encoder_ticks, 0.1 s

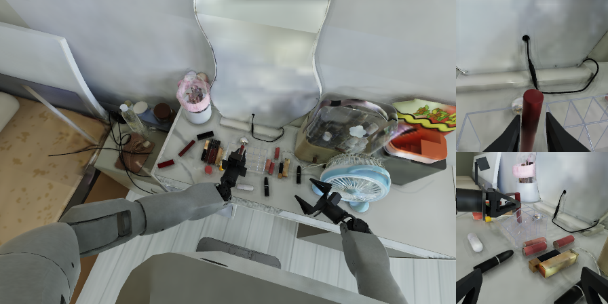R joints 10 -21 12 67 -18 34 56, 427 -156 94, 48 87 -6, 87 -48 0, 89. L joints 13 30 -68 -70 38 -32 -37, 523 116 72, 98 -12 -17, -12 -99 1, 23. Torso joints -67. Base. Head 15 66. Camera 142 72 931, 39 10 -92, 26 -96 0
2156,1814,2187,2807,1841,2434,2683,89,2192,2388,1280,1255,2486,1682,1628,23,-67,0,0,2048,2222,2800

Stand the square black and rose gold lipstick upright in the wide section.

2156,1814,2187,2807,1841,2434,2683,89,2172,2418,1275,1199,2494,1715,1612,23,-67,0,0,2048,2222,2800
